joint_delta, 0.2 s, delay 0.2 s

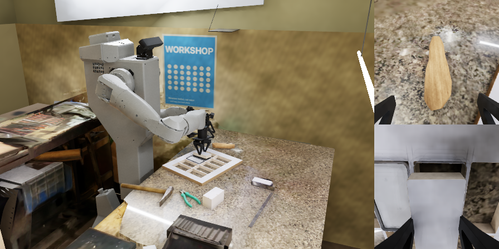R joints -71 -20 99 106 23 -20 86, 403 90 52, 4 -9 -100, 35 93 -7, 47. L joints -29 16 3 -138 41 53 -39, 404 295 91, 74 16 -65, 21 -98 0, 90. Torso joints -151. Base. Head -6 50. Camera 983 -1589 873, -35 87 -34, 93 37 0

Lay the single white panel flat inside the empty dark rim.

R517500489500518499509480 L500500500500500500500499
